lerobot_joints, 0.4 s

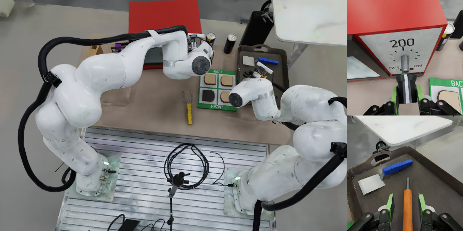R joints 50 -12 -37 -152 -108 130 137, 525 -412 97, 72 -51 -47, -58 -81 0, 44. L joints -31 11 -19 -109 53 130 -90, 521 -30 186, 63 11 -76, 17 -98 0, 31. Camera -209 -9 1170, 39 3 -92, 11 -99 2
{"right_j1.pos": 50.0, "right_j2.pos": -12.0, "right_j3.pos": -36.8, "right_j4.pos": -152.1, "right_j5.pos": -108.1, "right_j6.pos": 130.1, "right_j7.pos": 137.5, "right_grip.pos": 51, "left_j1.pos": -31.4, "left_j2.pos": 10.7, "left_j3.pos": -19.2, "left_j4.pos": -109.4, "left_j5.pos": 52.7, "left_j6.pos": 129.6, "left_j7.pos": -90.0, "left_grip.pos": 36}

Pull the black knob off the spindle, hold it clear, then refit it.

{"right_j1.pos": 52.7, "right_j2.pos": -19.9, "right_j3.pos": -37.6, "right_j4.pos": -153.5, "right_j5.pos": -104.0, "right_j6.pos": 125.8, "right_j7.pos": 129.6, "right_grip.pos": 51, "left_j1.pos": -31.4, "left_j2.pos": 10.7, "left_j3.pos": -19.2, "left_j4.pos": -109.4, "left_j5.pos": 52.7, "left_j6.pos": 129.6, "left_j7.pos": -90.0, "left_grip.pos": 1}
